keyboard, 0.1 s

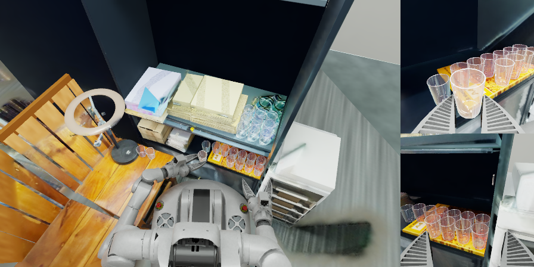R 261 1110 472, 7 36 93, 100 -2 -6, 118. L -9 1205 649, 77 37 51, 55 1 -84, 44. Camera 1279, -1 82 57, 100 1 0

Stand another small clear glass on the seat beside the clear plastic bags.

R> x1 L> a18 f2 q5 x4
